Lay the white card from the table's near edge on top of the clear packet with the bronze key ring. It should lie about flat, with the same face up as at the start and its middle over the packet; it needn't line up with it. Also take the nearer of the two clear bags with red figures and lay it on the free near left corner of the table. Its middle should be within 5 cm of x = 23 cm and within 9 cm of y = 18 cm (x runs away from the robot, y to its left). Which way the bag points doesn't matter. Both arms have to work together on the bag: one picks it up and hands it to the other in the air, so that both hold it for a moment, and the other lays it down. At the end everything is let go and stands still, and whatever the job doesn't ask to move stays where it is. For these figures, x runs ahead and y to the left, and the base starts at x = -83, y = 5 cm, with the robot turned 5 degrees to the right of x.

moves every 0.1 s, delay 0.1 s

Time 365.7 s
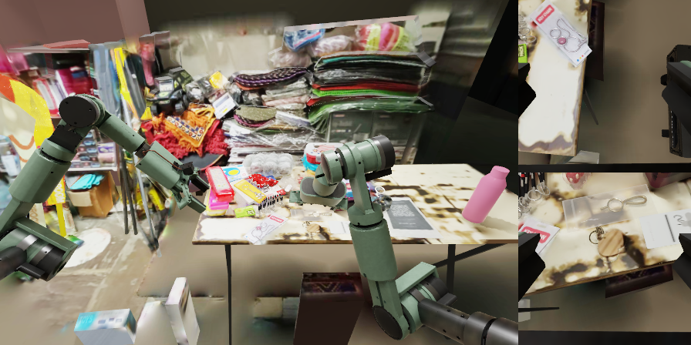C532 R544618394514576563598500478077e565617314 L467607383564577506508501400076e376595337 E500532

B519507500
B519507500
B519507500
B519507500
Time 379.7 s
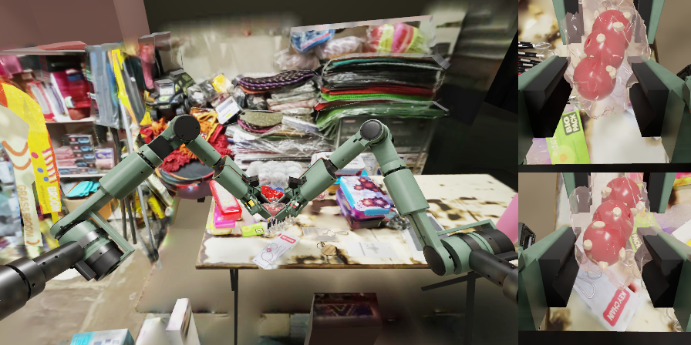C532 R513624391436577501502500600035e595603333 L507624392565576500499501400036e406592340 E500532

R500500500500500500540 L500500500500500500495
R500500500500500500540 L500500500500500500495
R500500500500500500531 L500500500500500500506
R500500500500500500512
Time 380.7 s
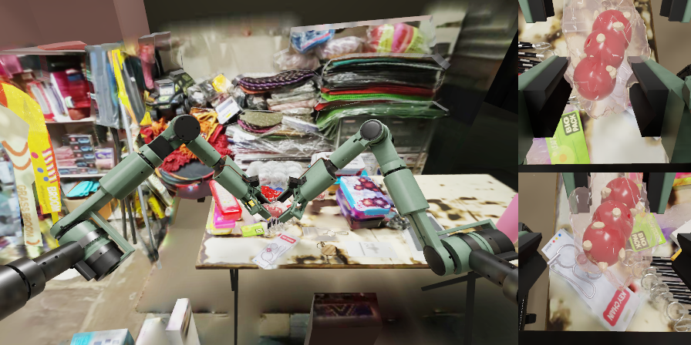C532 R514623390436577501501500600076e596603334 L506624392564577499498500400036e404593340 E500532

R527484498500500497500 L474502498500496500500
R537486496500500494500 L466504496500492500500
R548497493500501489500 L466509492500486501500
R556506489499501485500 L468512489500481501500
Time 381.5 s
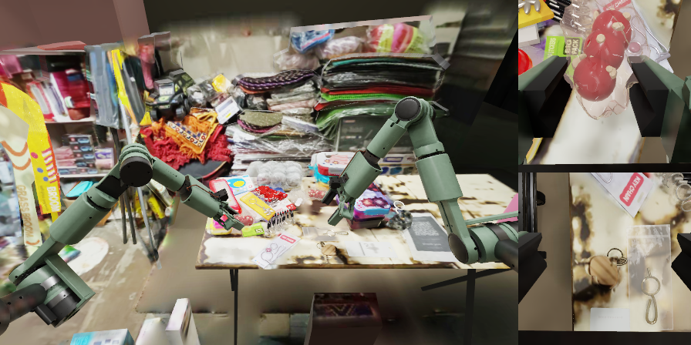C532 R554623383465594501503501600076e611599336 L483631385559576527543499410036e385614325 E500532

R558513489500501484500 L479522488500482501500
R558513488500501484500 L481526489501484501500
R553511489500501485500 L489528493500491500500
R550510490499501486500 L496530497
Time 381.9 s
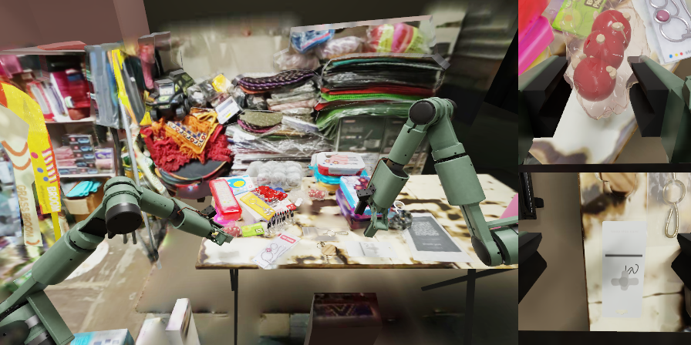C532 R578628377488599501504500600076e621599335 L475641381551577539562500421036e382624315 E500532

R536507493499501490500 L498523499
R524505495500501493500 L499517499
R512502498500500497500 L500508500
R503500500 L500502500
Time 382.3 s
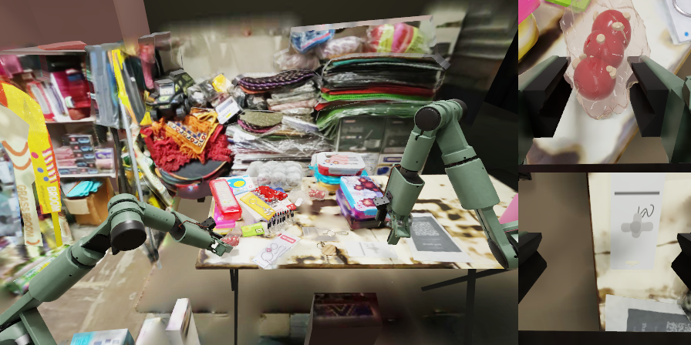C532 R590631375499600500505500600076e627598333 L474648381551577539562499421036e381627310 E500532

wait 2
L500501500
L500503500
L500504500
L500503500
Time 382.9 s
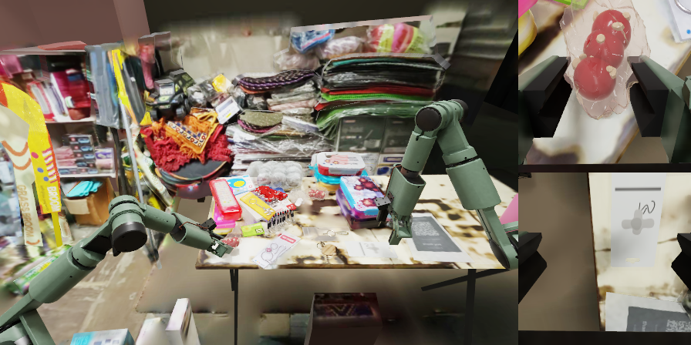C532 R590631375499600500505500600076e627598333 L475649381551576539562499421036e380628309 E500532

L500503500
L500503500
L500503500
L500503500
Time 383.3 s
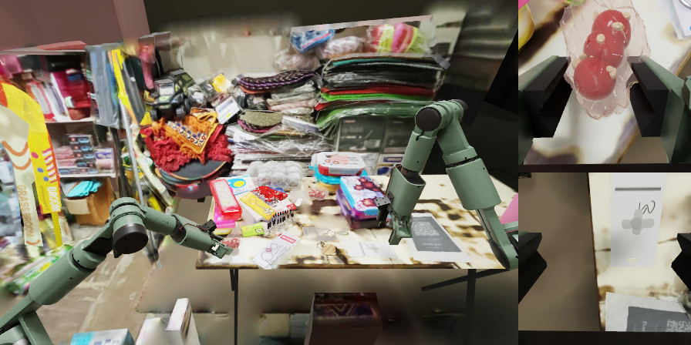C532 R590631375499600500505500600076e627598333 L475650381551577539562499421036e380628309 E500532

L500503500
L500503500
L500504500
L500503500
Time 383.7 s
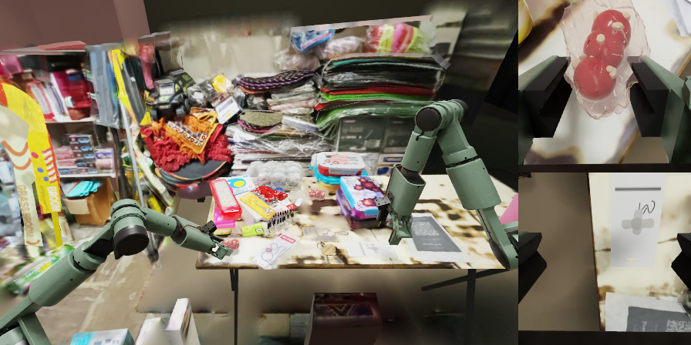C532 R590631375499600500505500600076e627598333 L475651381551576539562499421036e380629308 E500532

L500503499
L500503499
L500504500
L500500500
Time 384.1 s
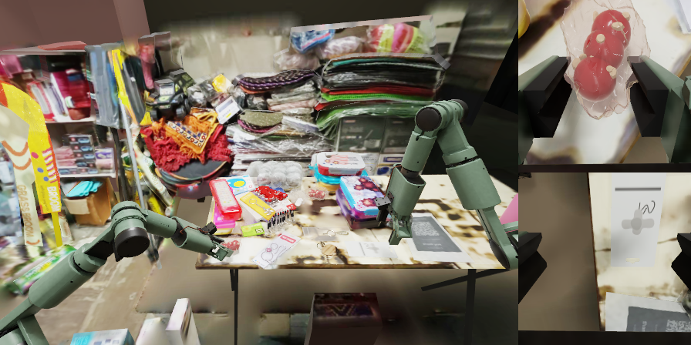C532 R590631375499600500505500600076e627598333 L475652381551576540562500421036e380629307 E500532

L500500500
hold
hold
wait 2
R500507500 L500500500500500500524
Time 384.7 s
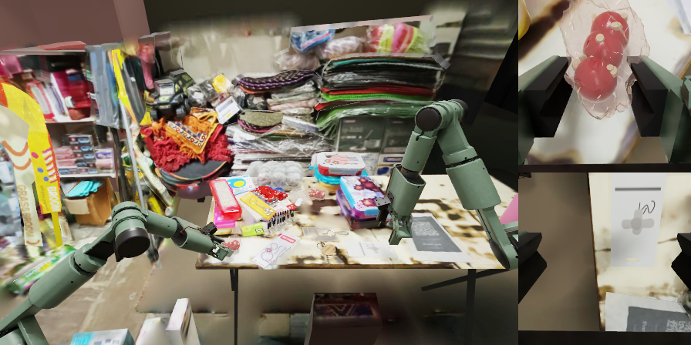C532 R590631375499600500505500600076e627599333 L475652381551576540562500421035e380629307 E500532

R499513500 L499499500500500500524
R498523500 L499498499500500500518
R498531500 L499497498
R498534499 L495491496
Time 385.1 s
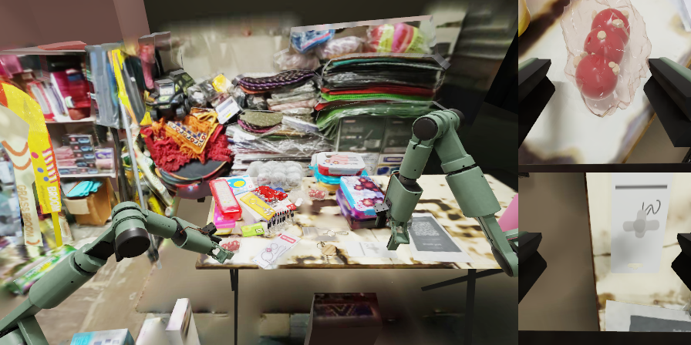C532 R590640375499600500505500600076e629603330 L474652381551577540562500421058e380629308 E500532

R498533500 L493485495
R500528500 L490471493
R500522499 L488458490
R500516499 L489453492
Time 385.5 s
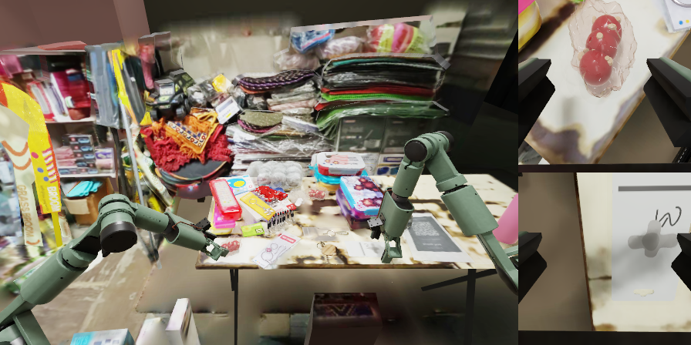C532 R590652375499600500505500600076e630609325 L470641377550577539562499422058e379626311 E500532

R500513500 L491452494
R500510500 L494463496
R500507500 L497474498
R500504500 L498487499
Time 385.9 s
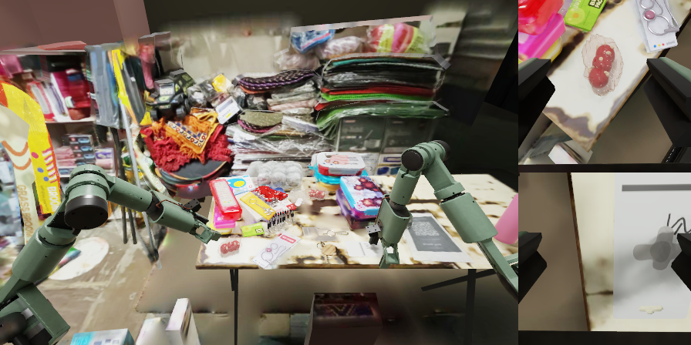C532 R590656375499600500505500600076e630611323 L467625375550577539562500421058e380619319 E500532

Re496503498 L500496500
Re496503499
hold
hold
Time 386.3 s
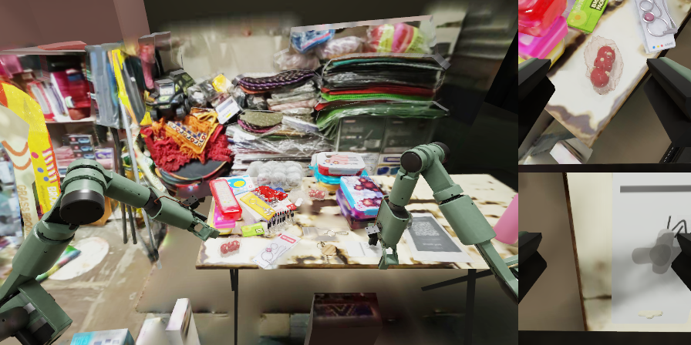C532 R590657375499600500505500600076e629612323 L467624375551577539562500421058e380618320 E500532

hold
R498500500
R497501500
R496501500
R498501501
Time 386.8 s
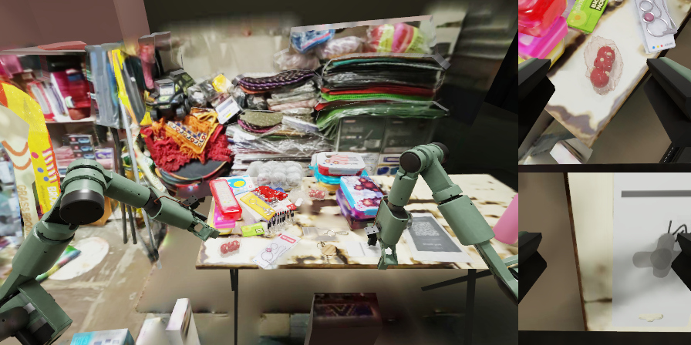C532 R589657375499600500505500600076e629612323 L467624375551577540562500421058e380618320 E500532

R500502500
R500504500
R500504500
R500503500
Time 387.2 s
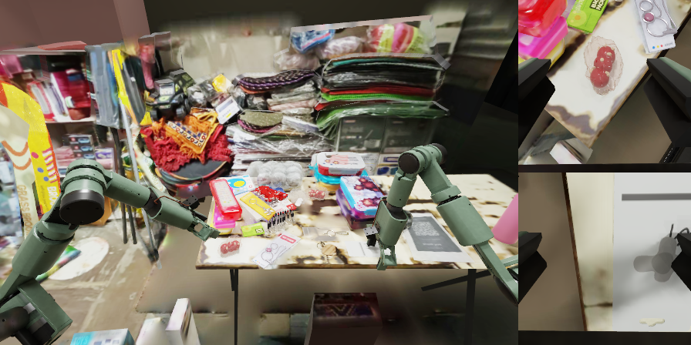C532 R589658375499600500505500600076e629613323 L467624375551577539562500421058e380618320 E500532

R500503500
R500503500
R500503500
R500503500
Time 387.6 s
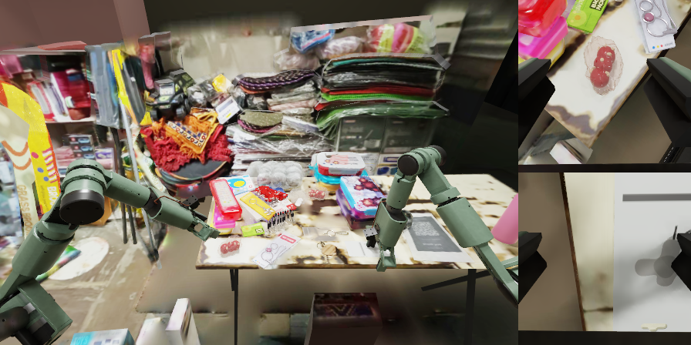C532 R589659375499600500505500600076e629613322 L467624375551577540562500421058e380618320 E500532

R500503500
R500500500
R500500500
R500500499
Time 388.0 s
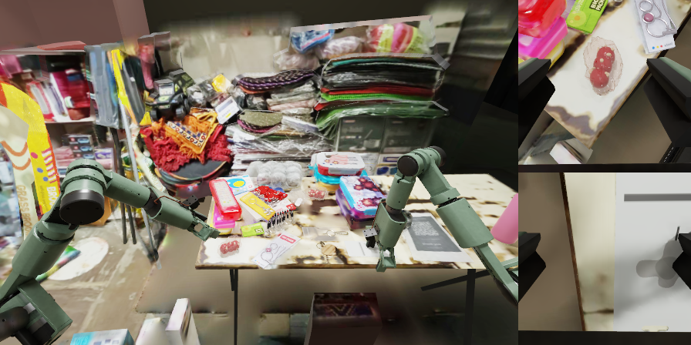C532 R588659375499600500505500600077e629613322 L467624375551577540562500421058e380618320 E500532

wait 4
R500502500
R500502497
R500500493
R500500487
R500501482
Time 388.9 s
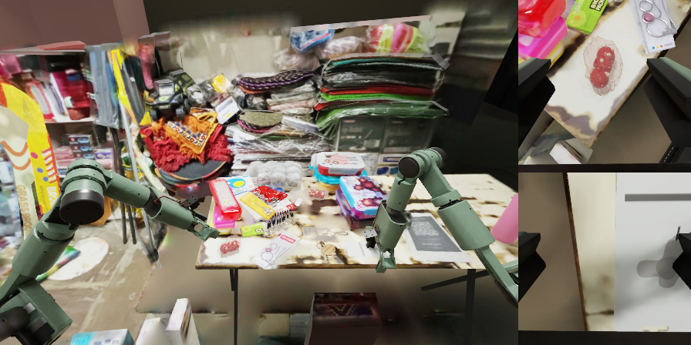C532 R588659373499600501505499600077e629615321 L467624375551577540562500421058e380618320 E500532

R501501482
R501501483
R501501487
R501501491
